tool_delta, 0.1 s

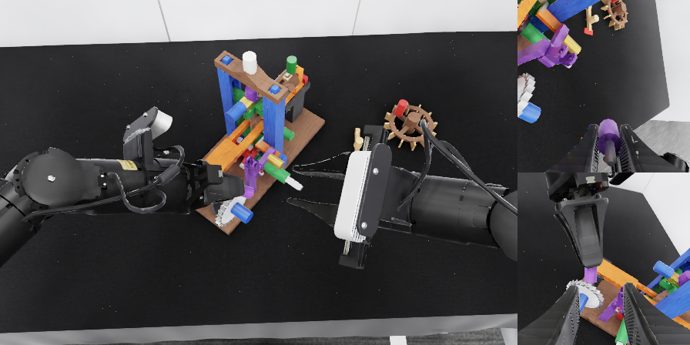R 42 433 210, -82 44 37, 22 -35 91, 29. L -48 492 239, 75 60 27, 65 -75 -14, 15. Camera 704, -2 88 47, 100 2 0

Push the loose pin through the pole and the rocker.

R495501503499500500499 L498531493489499498485
